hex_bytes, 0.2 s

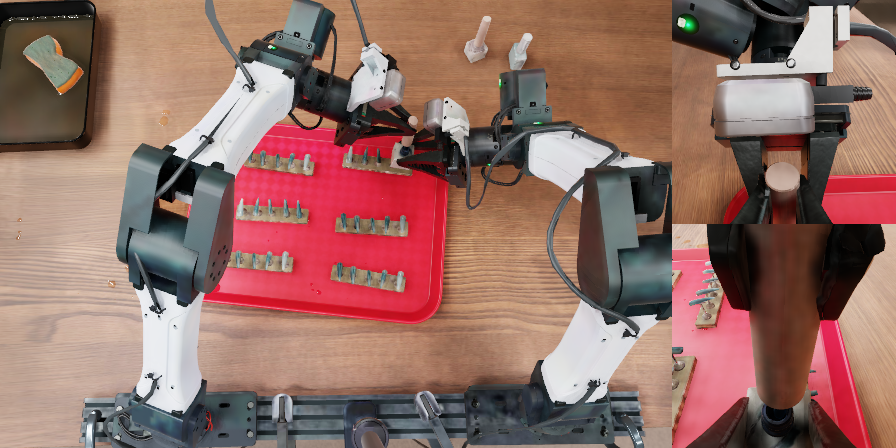R 106 807 357, -91 39 11, 14 5 99, 28. L 94 732 365, 92 35 -19, -17 -7 -98, 13. Camera 891, 0 96 29, 100 0 0

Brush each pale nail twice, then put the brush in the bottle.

800800800800800800FFF8637F77B382680582DFFF
